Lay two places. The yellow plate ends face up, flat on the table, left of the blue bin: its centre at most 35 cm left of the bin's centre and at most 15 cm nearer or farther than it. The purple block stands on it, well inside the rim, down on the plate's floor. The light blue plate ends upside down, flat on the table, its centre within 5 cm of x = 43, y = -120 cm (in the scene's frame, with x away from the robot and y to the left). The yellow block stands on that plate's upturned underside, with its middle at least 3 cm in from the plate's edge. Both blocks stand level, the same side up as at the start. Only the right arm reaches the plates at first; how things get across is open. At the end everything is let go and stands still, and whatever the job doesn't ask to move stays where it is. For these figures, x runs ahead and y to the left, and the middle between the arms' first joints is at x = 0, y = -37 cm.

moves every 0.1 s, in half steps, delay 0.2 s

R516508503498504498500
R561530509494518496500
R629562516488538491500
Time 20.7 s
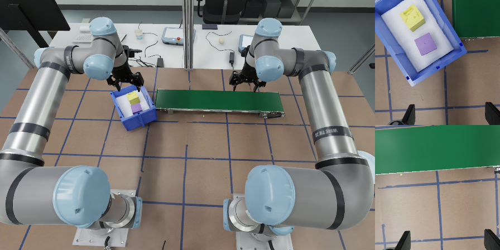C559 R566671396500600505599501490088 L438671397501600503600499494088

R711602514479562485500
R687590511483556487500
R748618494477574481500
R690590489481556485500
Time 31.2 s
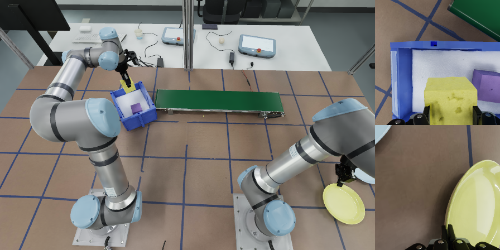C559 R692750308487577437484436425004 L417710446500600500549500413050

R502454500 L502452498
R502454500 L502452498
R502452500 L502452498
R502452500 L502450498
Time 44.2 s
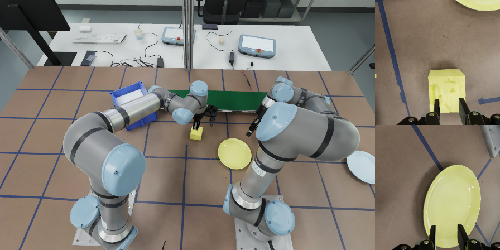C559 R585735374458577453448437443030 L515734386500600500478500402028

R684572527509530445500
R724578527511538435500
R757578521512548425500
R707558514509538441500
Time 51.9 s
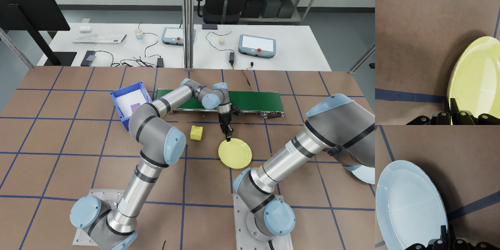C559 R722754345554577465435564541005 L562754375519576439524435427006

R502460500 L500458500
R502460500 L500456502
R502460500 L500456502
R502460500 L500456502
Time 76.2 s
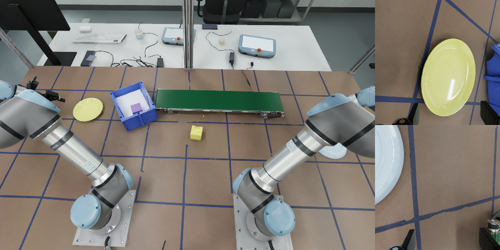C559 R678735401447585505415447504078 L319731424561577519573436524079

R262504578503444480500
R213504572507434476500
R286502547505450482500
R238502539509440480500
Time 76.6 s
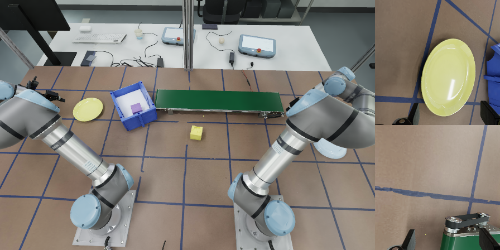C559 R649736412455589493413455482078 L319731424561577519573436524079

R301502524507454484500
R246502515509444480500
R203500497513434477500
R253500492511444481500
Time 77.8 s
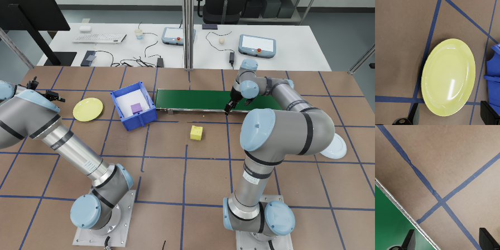C559 R561735411487598486439481423078 L319731424561577519573436524079

R321496403515454489500
R335496398516456491500
R353496399514460493500
R365496401514462493500
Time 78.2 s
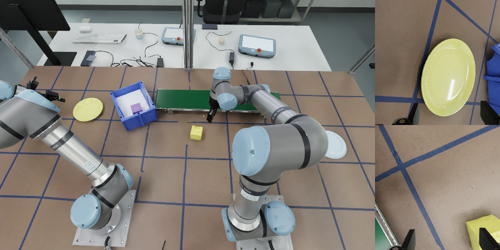C559 R535734400495600492458491410078 L319731424561577519573436524079

R385496412514466495500
R414498430510474496500
R446500453506482498500
R469502472504490498500
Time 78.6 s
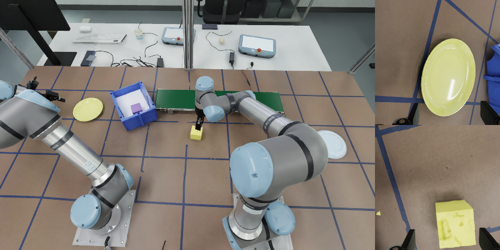C559 R519733389499600498472497404078 L319731424561577519573436524079

R485502485
R494502490
R496502494
R498502496
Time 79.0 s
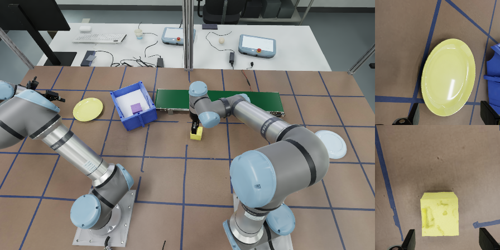C559 R514733384500600500478500402078 L319731424561577519573436524079

R498502498
R500504498
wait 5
L510500503
L541496512494502504500
L587492524485506511500
L642486535477508519500
L696480540467510528500
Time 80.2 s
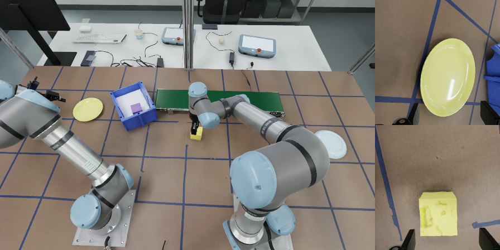C559 R514733384500600500478500402078 L321731425561577518573436524079

L742474542464510538500
L700478530472508531500
L723474523472506539500
L743468512474504545500
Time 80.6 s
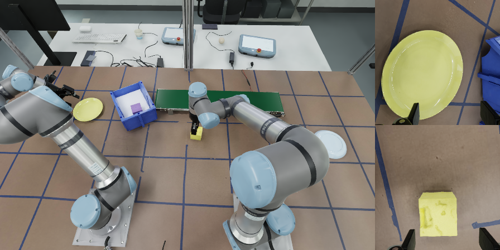C559 R514733384500600500478500402078 L342729430554584506580447528079

L697474506482502537500
L720468497484500545500
L734462484490498549500
L755456471495494554500
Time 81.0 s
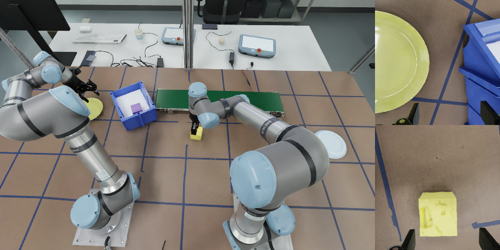C559 R513734384500600500478500402078 L368726432539592495588464531079

L701462474498496544500
L698460464504494542500
L684460459508492540500
L676460453512492537500
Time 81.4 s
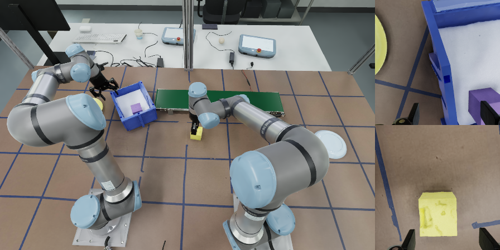C559 R513734384500600500478500402078 L396721430520598492593483533079

L656462454514492531500
L618470462513492523500
L577480474509494516500
L543488484506496510500
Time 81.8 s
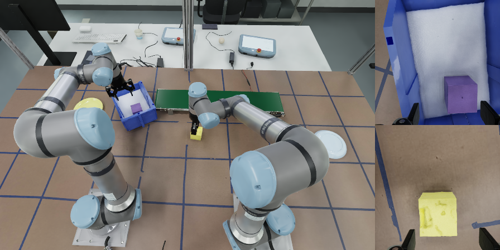C559 R513734384500600500478500402078 L417717425505600496593496536079

L522494491504498506500
L510496496
L504498498
L502498500
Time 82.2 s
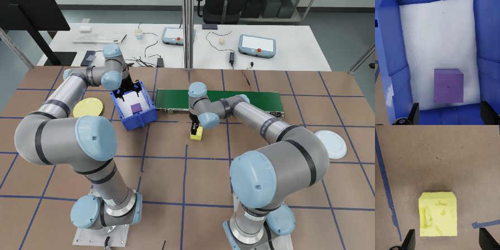C559 R513733384500600500478500402078 L424715422500600499593500538079

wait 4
R500506502 L500508500
R502512504 L502518500
R504520508 L502528500
R504526508 L502536500
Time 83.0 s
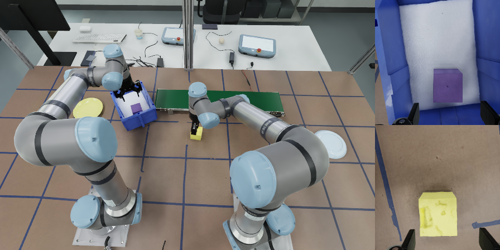C559 R513733384500600500478500402078 L425715422500600500593500538079

R506532508 L502542498
R506534508 L502544498
R506534508 L502546498
R506534508 L502546498
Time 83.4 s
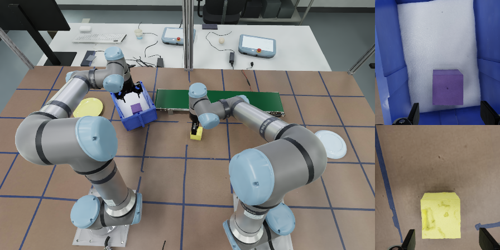C559 R514736385500600500478500402078 L425718422500600501593500538079

R506536506 L502546500
R506536506 L502546500
R504536504 L502546500
R504536502 L502546498
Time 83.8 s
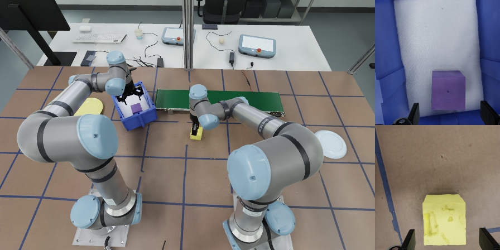C559 R514739386500600500478500402078 L425723422500600501593500538079

R502536500 L502546498
R502536500 L502546498
R502534498 L502546498
R502532498 L502546498498502500500
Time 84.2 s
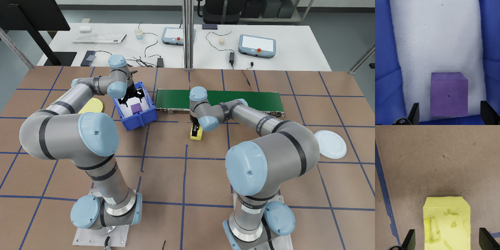C559 R515743386500600500478500402078 L425728422500600501593500538079

R502528498498500500461 L500546498
R502524498498500500461 L500546500
R502520498500500500460 L500546500
R500516498 L500546500
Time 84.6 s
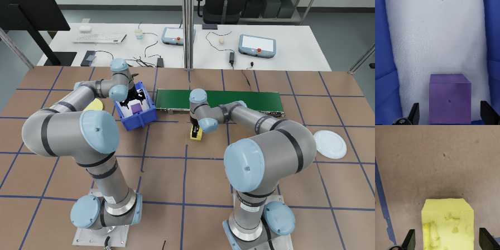C559 R515747386500600500478500402078 L426733422500600500593500537079

R500512498500500500460 L500542500
R500510498500500500460 L500540498
R500508498498500500460 L500532498500500500460
R500506498498500500460 L500526498500500500460
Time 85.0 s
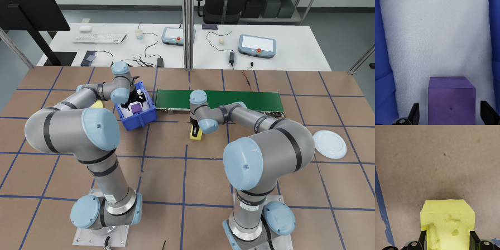C559 R515748386500600500478500402050 L426738422500600500593500537079

R502496498 L500520498500500500460
R502486498 L500514500
R502478498 L500510500498500498460
R500470500 L500506500498500498460
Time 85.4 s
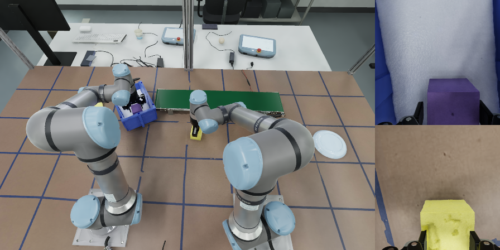C559 R515748386500600500478500402050 L426741422500600500593500537062

R500464502 L500494500498500498460
R500462502 L500482500498500500460
R500462500 L500472500500500500460
R500462500 L500462500
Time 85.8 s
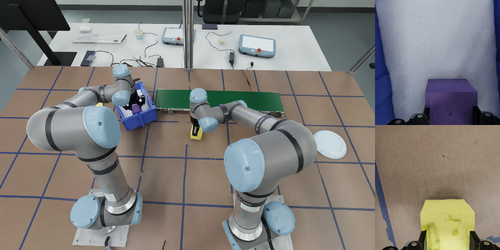C559 R515745386500600499478499402050 L426741422500600500593500537050

R500462500 L498456502
R500462500 L500456502
R500462500 L500454502
R500462500 L500454502
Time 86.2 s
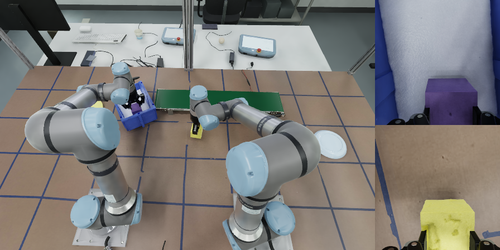C559 R515741386500600499478499402050 L426738421500600500593500537050

R500462500 L500454500
R500462500 L500454500
R500462500 L500454500
R500462500 L500454502
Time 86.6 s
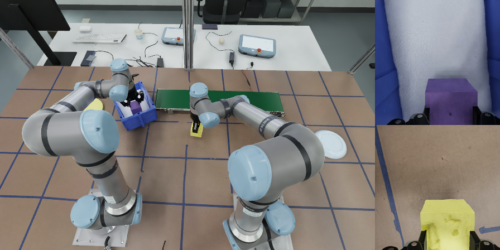C559 R515737386500600499478499402050 L426732422500600500593500537050

R500462500 L500454502
R500462500 L498454502
R500462500 L498454502
R500462500 L498454500
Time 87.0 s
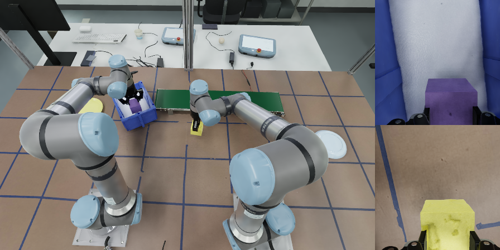C559 R515733386500600499478499402050 L426728421500600500593500537050

R500460500 L498454500
R500460500 L500454500
R500460502 L500454500
R500462502 L500454502
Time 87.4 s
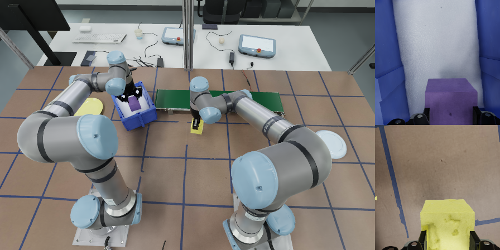C559 R515728386500600499478499402050 L426722421500600500593500537050

R500460500 L498454502
R500458500 L498454502
R500456500 L498454502
R500456500 L498454500
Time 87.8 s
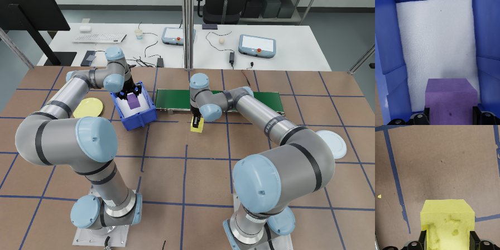C559 R515723386500600499478499402050 L426716421500600500593500537050

R500456500 L500454500
R500456500 L500454500
R498454500 L500454500
R498454500 L498454502
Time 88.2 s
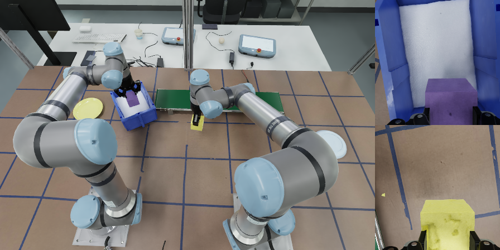C559 R515718386500600499478499402050 L426711421500600500593500537050

R500454500 L498454502
R500454500 L498454502
R500466500 L498464500
R500476500 L500474500
